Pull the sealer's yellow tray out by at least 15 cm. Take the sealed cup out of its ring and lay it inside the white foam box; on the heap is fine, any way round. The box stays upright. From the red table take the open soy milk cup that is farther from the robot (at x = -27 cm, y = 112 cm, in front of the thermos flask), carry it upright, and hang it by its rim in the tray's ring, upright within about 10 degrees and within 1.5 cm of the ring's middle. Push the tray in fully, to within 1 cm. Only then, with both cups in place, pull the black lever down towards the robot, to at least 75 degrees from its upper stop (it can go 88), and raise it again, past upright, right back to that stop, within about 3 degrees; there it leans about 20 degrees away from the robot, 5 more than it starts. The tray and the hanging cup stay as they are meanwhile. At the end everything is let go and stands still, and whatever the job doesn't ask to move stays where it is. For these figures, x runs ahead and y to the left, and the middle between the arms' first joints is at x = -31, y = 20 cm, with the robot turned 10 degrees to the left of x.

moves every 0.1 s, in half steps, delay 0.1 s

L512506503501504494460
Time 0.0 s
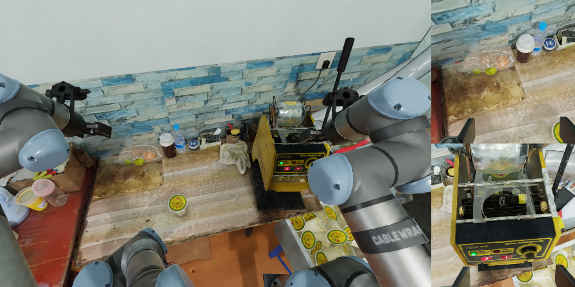C547 R583619360504588547600500493087 L403616371503587550600500494088

L523512506501506490460
L561530516503516474460
L592546525504522460490
L635570533508532438465
L671586539510538423479
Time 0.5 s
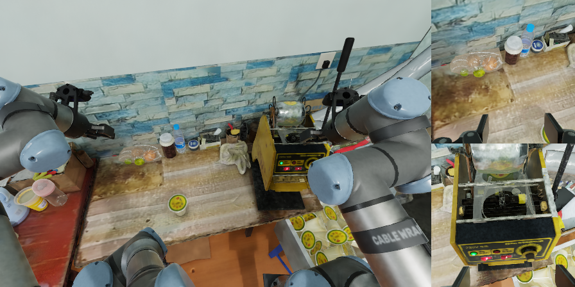C547 R583619360504588547600500493087 L411620373517585550598489487048

L695598537515540411492
L708602535518540403493
L712604529518536399500
L713604521520534397500
L710604513518530395500
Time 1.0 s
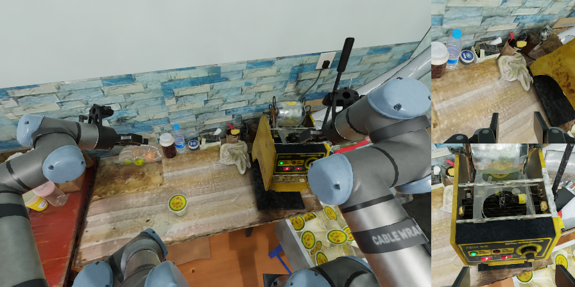C547 R583619360504588547600500493087 L442636379563561548577447465040

L709604504516528397500
L705604496512524399500
L702604488506522400500
L699606477500520401500
L698606469495518403500
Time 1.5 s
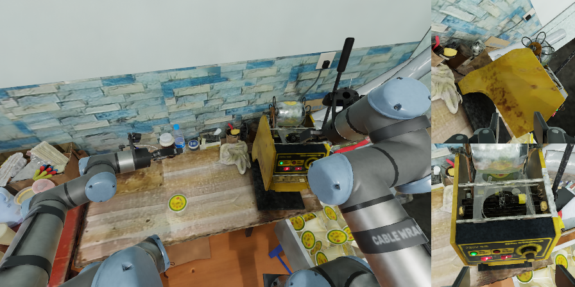C547 R583619360504588547600500493087 L473651380591515539534419452040

L695608459487512410500
L694610453480508416500
L690614446471502425500
L687618442464498434500
L685622434459494450500
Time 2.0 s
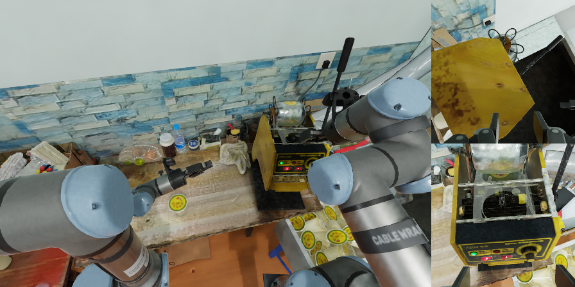C547 R583619360504588547600500493087 L503667374591475534491410458040

L684624428454492461500
L683626420450488479500
L681628413449486491500
L680630405449482509500
L679630397451480523500
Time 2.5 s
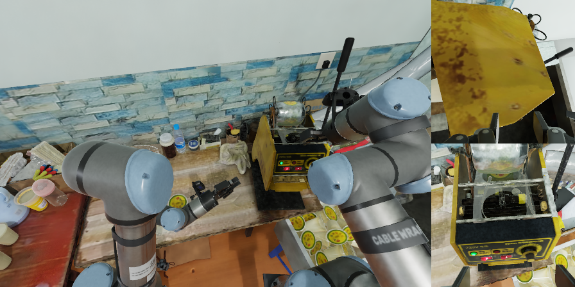C547 R583619360504588547600500493087 L531684363584471546477405481040

L663620397459482532500
L647610400466482539500
L613586417476486536500
L585564434485490531500
L553542455492494521500
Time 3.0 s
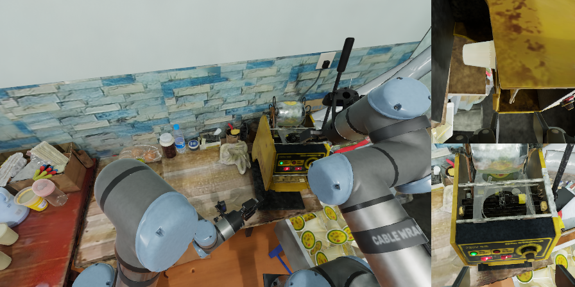C547 R583619360504588547600500493087 L553700349582494557494400498040

L531524473495496514500
L517514486497498508500
L509506493
L504502496
hold
